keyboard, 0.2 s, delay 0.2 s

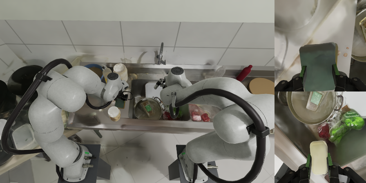R 205 1000 538, 1 100 0, 56 0 83, 35. L -160 1110 599, 1 100 3, 100 -1 -8, 56. Camera 1129, -2 85 53, 100 2 0

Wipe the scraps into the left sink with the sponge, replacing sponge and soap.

R> x35 L> d3 r1 e3 x40
